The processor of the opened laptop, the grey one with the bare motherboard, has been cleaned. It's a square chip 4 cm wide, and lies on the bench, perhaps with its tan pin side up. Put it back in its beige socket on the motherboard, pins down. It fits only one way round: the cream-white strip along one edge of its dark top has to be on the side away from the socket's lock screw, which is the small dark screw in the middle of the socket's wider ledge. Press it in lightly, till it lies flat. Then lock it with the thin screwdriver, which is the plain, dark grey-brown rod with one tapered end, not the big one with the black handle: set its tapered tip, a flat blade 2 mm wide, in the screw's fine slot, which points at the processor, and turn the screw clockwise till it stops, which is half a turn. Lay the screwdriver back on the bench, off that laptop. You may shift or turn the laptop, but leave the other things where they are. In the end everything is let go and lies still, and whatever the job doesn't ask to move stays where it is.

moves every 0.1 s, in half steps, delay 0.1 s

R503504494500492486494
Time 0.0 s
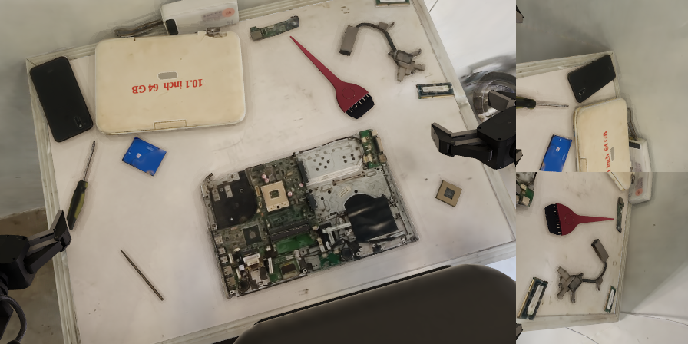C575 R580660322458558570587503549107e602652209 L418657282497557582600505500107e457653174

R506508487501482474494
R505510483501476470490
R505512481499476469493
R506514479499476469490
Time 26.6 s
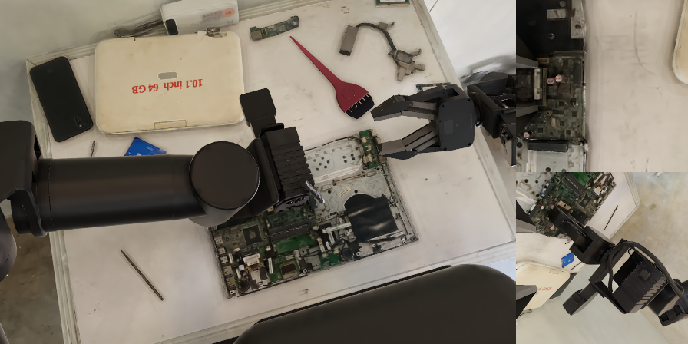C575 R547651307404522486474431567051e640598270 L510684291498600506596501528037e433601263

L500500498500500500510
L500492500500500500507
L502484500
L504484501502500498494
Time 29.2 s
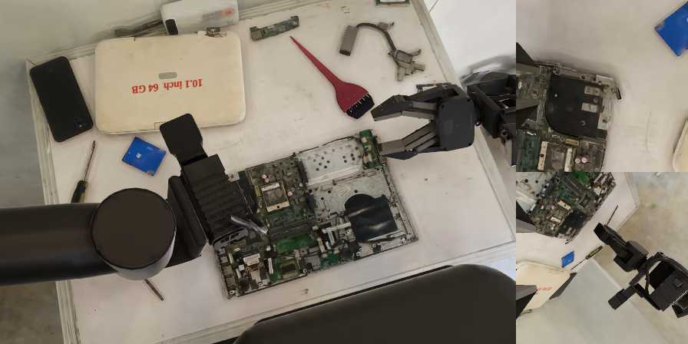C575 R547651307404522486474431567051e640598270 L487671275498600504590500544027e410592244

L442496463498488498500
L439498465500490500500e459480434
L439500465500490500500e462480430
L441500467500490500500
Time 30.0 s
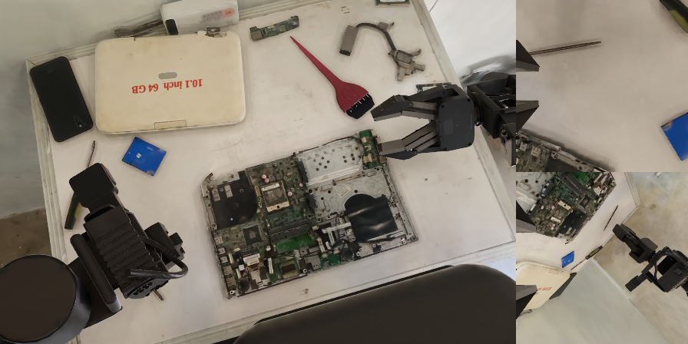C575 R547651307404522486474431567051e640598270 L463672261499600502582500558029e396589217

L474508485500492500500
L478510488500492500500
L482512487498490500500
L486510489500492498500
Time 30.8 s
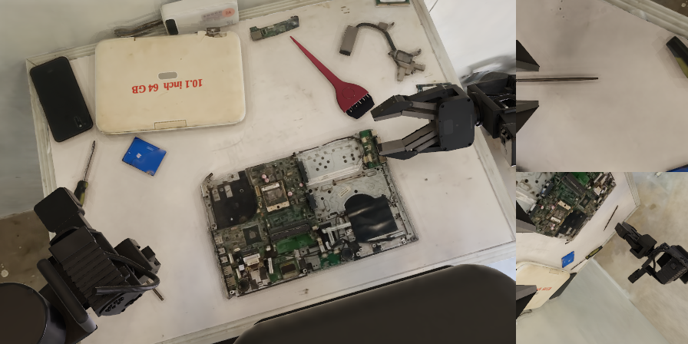C575 R547651307404522486474431567051e640598270 L456676256499600501575500566029e394589205

L495504495
L492504497500496500500
L494502497
hold
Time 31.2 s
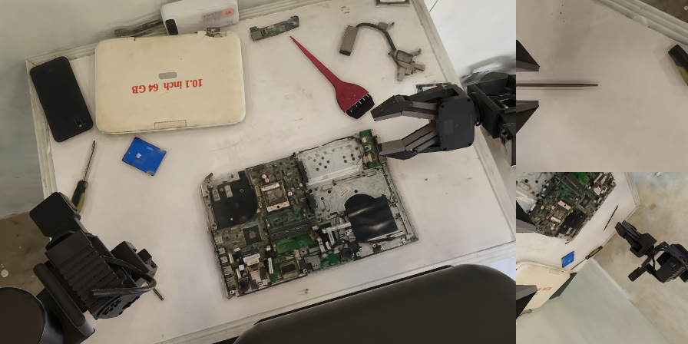C575 R547651307404522486474431567051e640598270 L454677255499600500574501568029e394590204

hold
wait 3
L497512506
L490528510
L488534508498502500494
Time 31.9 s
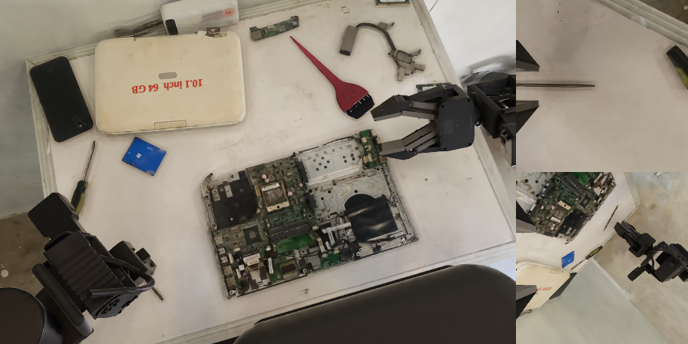C575 R547651307404522486474431567051e640598270 L454679257499600501573500568029e394590204

L491530504498502500494
L493524505498502500495
L496514501
L498510500500500500494
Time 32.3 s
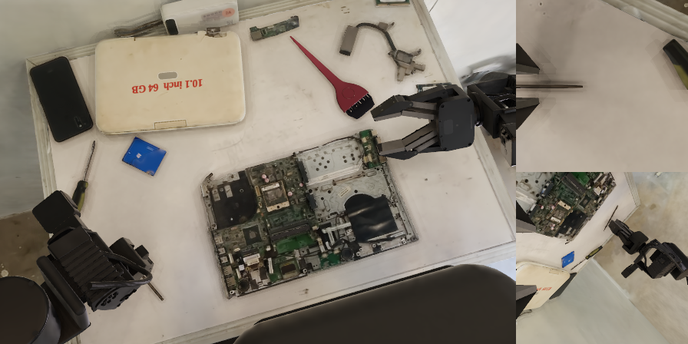C575 R547651307404522486474431567051e640598270 L452684258499600500574500567024e394591206

L500512500500500500495
L498514500
L498512500
L500512500
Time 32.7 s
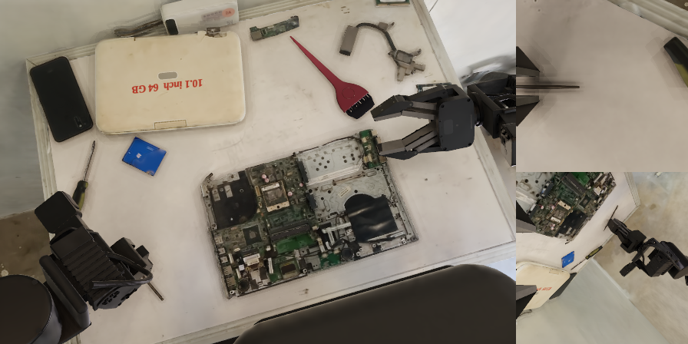C575 R547651307404522486474431567051e640598270 L452686258499600501574500567019e395591207

L500512500
L500510500
L498506500
hold
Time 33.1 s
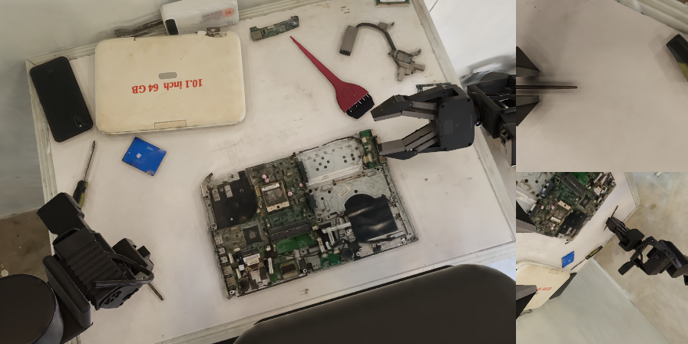C575 R547651307404522486474431567051e640598270 L452688258499600501574500567019e395592208

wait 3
L502502500
L504500503
L502500502500500500481
L500500502500500500481
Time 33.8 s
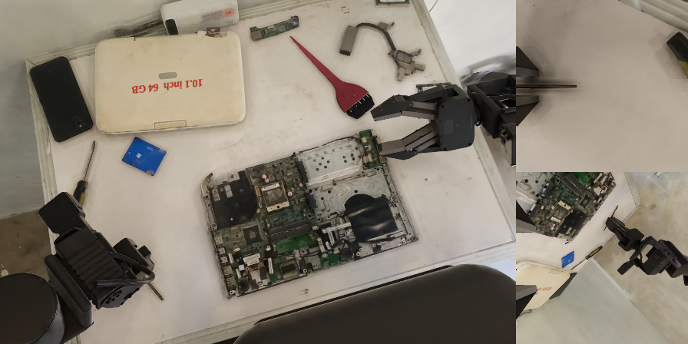C575 R547651307404522486474431567051e640598270 L452688258499600500574500567011e395592208

L500500500500500500490
hold
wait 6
R469480482497512491494 L514466511497492493496
R438458462495524481494 L527432521496484487496
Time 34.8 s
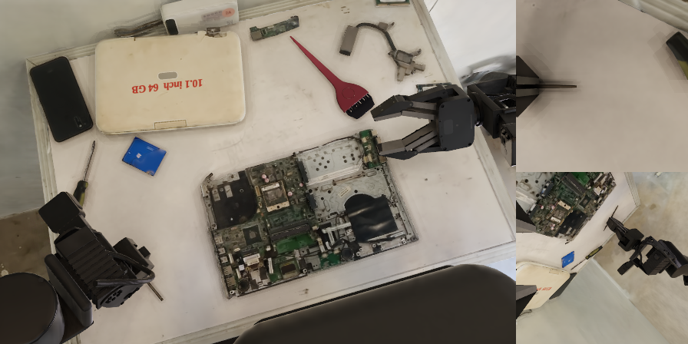C575 R545651307404526491475432569050e643595266 L453686257502600497573501569005e395591209

R425432440493524482488 L542420548499478482496
R424428438493524482488 L557426557496474479496
R434442450495522485488 L557440557497480483496
R443452457498518489488 L551452554498486487496e510512545
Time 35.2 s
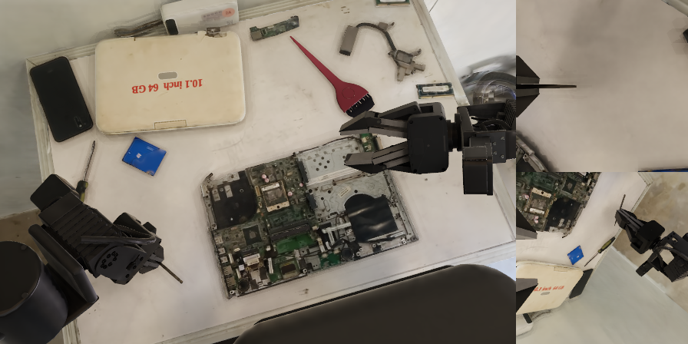C575 R530640297408540507480440577035e649588257 L464672266516599495560495580005e396590214

R447462466498518489489 L548458547496488487496e512534537
R450476475498518489493 L553464542494486487496
R448488483498516489500 L554468540494486489496
R450496487496516489500 L558470537492488486496
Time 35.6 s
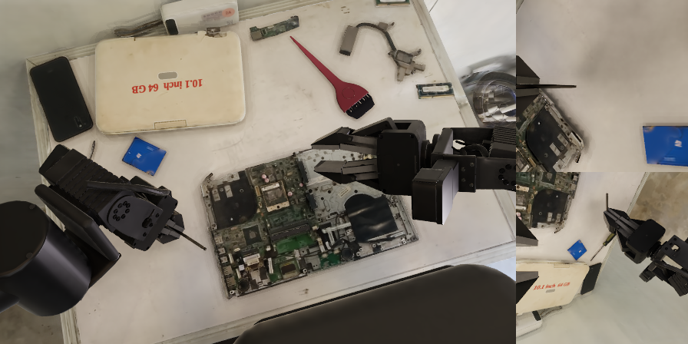C575 R521636293415548520487444582025e648587259 L473664275523597493551494586005e399597222

R467494490499508496500 L558472537493488484496
R485492491 L558470541493486484496
L556468540492486486496
L556466540492488486496
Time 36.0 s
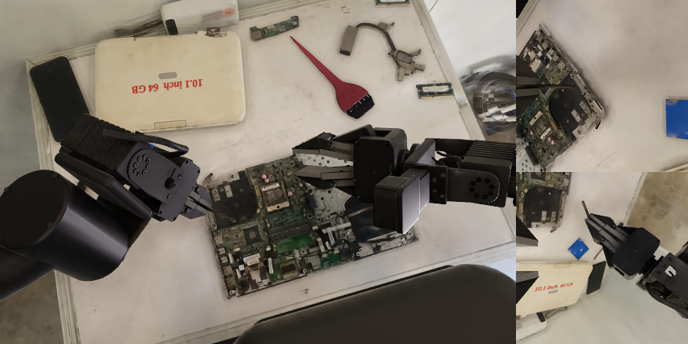C575 R517636292416550523489445582025e645588265 L484658283533594491542494591005e406609230

L556464540492488488496
L552468538492488488496
L536478527496494491496
L527482521495494493496
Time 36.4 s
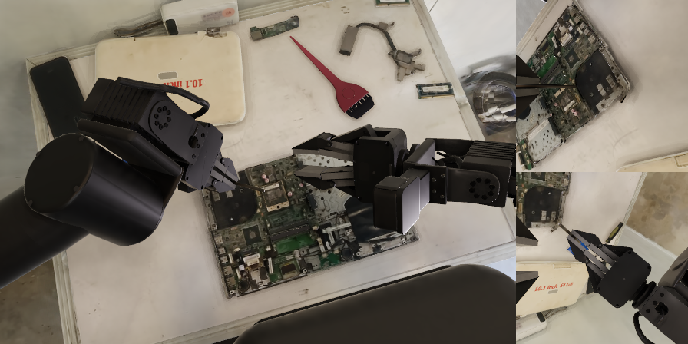C575 R517636292416550523489444582025e645588265 L493652290540591489535496594005e414615239

L523480518495492495496
L525480519495494493496e525514521
L519482518497496495496e521510518
L516488513497496495496
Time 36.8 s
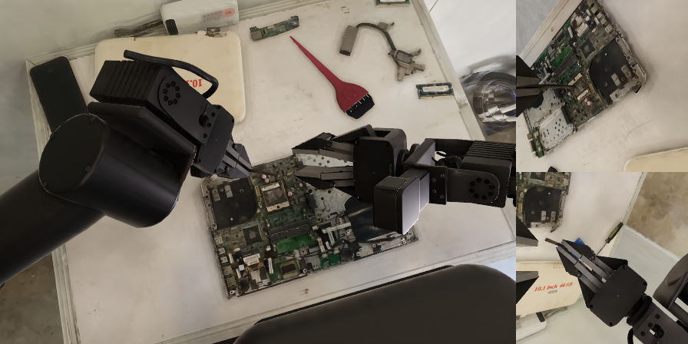C575 R517636292416550523489444582025e645588265 L498649293544589487531499595005e418617243

L512488510
L508490510498496498496
L506490509
L507492507498498498496
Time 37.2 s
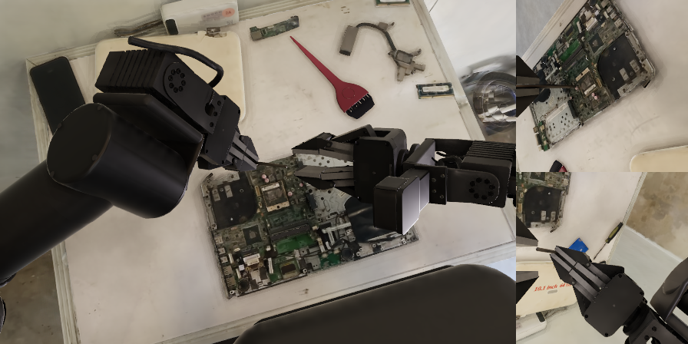C575 R517636292416550523489444582025e645588265 L500647295546588487529499596005e420617245

L507490507
L507492507496498497496
L505492505
L502496502
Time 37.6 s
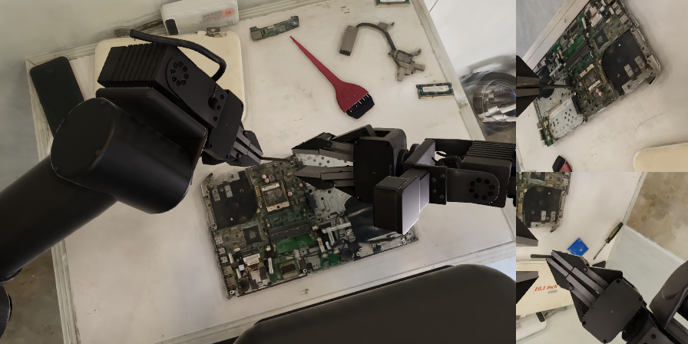C575 R517635292416550523489444582025e645588265 L501646296547587488527499596005e421617246

hold
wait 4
R483510505 L500500500500500500496
R470518509
R470522507
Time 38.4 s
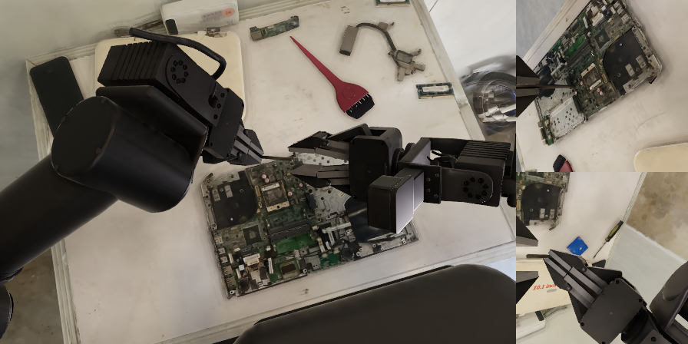C575 R514637293416549523489444582025e643589268 L501646296547587488527499596005e421617246

R483516503
R487514502498500498491
R487512504498500498491
R485510503500500500494
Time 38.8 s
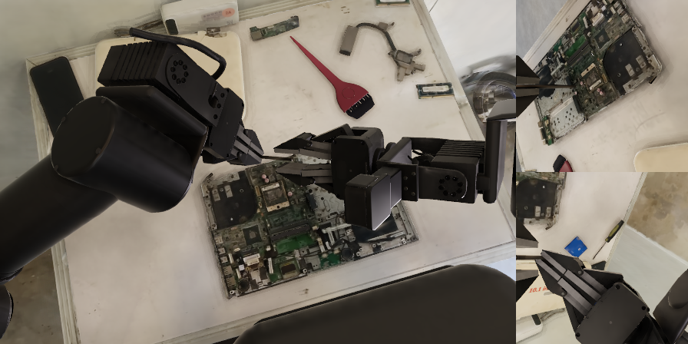C575 R510639294417550523489444582017e639591273 L501646296547587488527499596005e421617246

R487510504
R489512502
R491510503
R493510503
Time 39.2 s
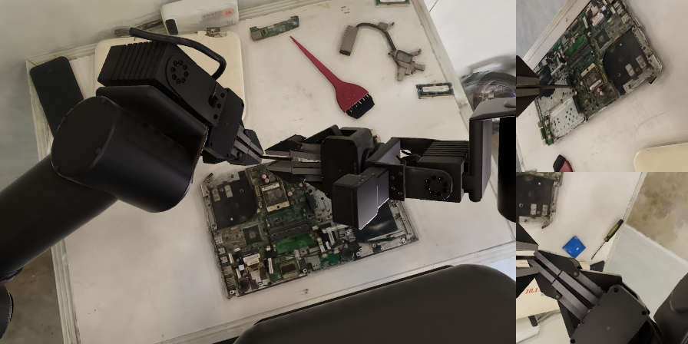C575 R508641294416550523489444582016e637593276 L501646296547587487527499596005e421617246

R493510503
R495508503
R498506502498500500484
R500504500498500500484
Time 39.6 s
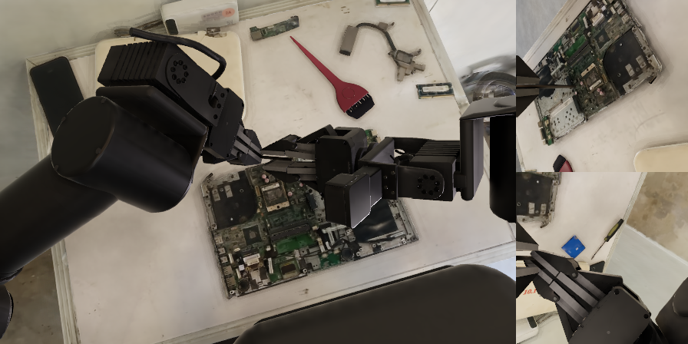C575 R507641295416550523489444582008e636593277 L501646296547587488527499596005e421617246

R500502500498500500492
hold
hold
hold
